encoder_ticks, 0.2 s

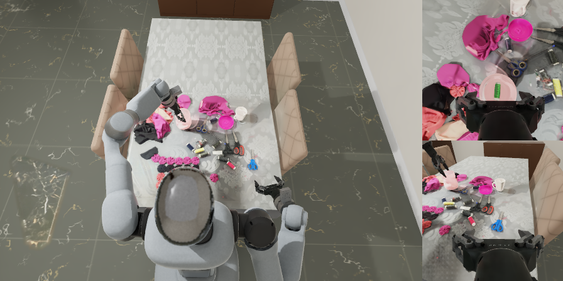R joints -121 74 72 136 20 -33 -38, 293 -336 155, 78 22 -59, 26 -96 -2, 102. L joints -22 -72 92 -39 -64 30 52, 692 104 101, 14 -31 -94, -91 -41 0, 101. Camera -140 -50 1361, 47 -1 -88, 2 -100 2
666,2886,2866,3596,2277,1668,1611,102,1800,1230,3095,1600,1324,2393,2642,101

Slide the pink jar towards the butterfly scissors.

666,2886,2866,3596,2277,1668,1611,102,1800,1228,3098,1602,1327,2393,2643,102
